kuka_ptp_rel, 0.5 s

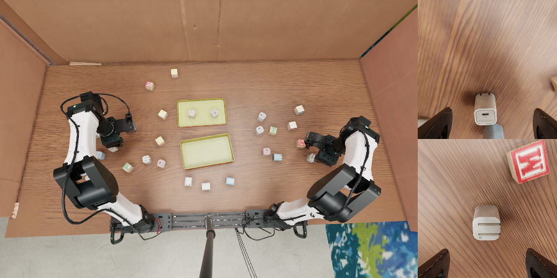R joints -41 104 77 -67 -1 -100, 240 -464 87, -1 2 -100, 86 -52 -1, 60. L joints 19 110 89 -70 -1 87, 337 366 101, -3 0 -100, -93 -36 3, 60. Camera 65 1 932, 29 -1 -96, -4 -100 0

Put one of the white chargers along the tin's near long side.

R: GRIP(59.3)
L: PTP_REL {A1 4.21, A2 0.94, A3 -0.70, A4 1.33, A5 0.21, A6 3.13}
L: GRIP(60.0)
